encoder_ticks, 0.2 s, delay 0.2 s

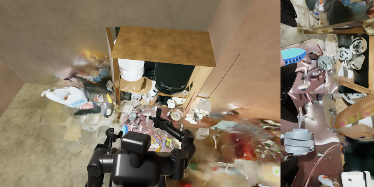R joints -48 -34 76 -77 -98 12 -46, 559 -170 73, 59 -2 -81, -13 -99 -7, 82. L joints 33 10 2 -138 8 45 -4, 368 223 174, 79 -12 -59, -14 -99 1, 82. Camera -132 -21 1547, 56 2 -83, 4 -100 1
1503,1660,2918,1170,936,2180,1524,82,2426,2162,2076,476,2137,2564,2001,82

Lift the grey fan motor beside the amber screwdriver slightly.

1498,1691,2928,1239,949,2182,1566,82,2426,2162,2076,476,2137,2564,2001,82
